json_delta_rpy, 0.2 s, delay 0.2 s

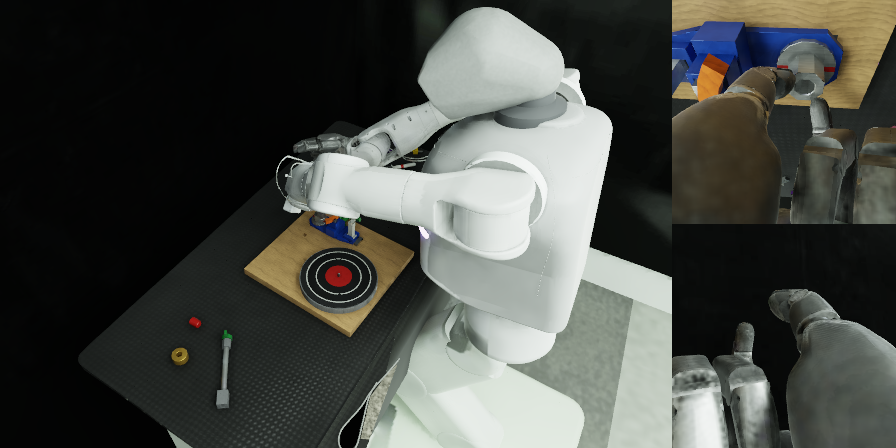R 604 -120 197, 56 83 5, -68 42 60, 25, tips -43 -79 196, -38 -110 194, -21 -77 97, -3 -80 91, 17 -87 79. L 488 -51 68, 0 0 -100, 65 -76 0, 24, tips -43 84 194, -41 113 193, -20 80 101, 0 82 92, 19 85 84. Camera -75 837 1086, 35 -61 -71, -86 -51 1

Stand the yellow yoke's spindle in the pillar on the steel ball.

{"right": {"position": {"x": -35.6, "y": -36.2, "z": -13.6}, "rotation": {"roll": -5.3, "pitch": 0.5, "yaw": 5.7}, "grip": 0.36}, "left": {"position": {"x": -5.5, "y": 10.7, "z": 16.8}, "rotation": {"roll": -0.1, "pitch": -0.5, "yaw": -0.7}, "grip": 0.27}}
